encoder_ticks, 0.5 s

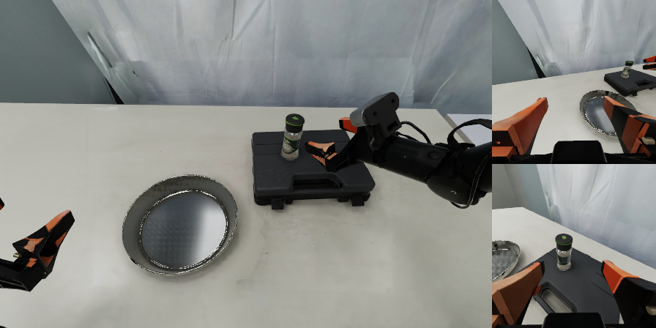R joints -4 97 -33 -53 -48 21, 389 -178 160, 75 56 -35, 62 -78 8, 100. L joints -4 2 -2 0 14 3, 163 273 210, 96 -16 -20, -18 -98 -6, 100. Camera -6 -19 485, 69 2 -72, 2 -100 -1
2006,3150,1673,1451,1498,2293,100,2000,2070,2029,2049,2209,2079,100

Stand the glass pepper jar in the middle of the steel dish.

2001,3224,1643,1402,1443,2312,100,2000,2070,2029,2049,2209,2079,100
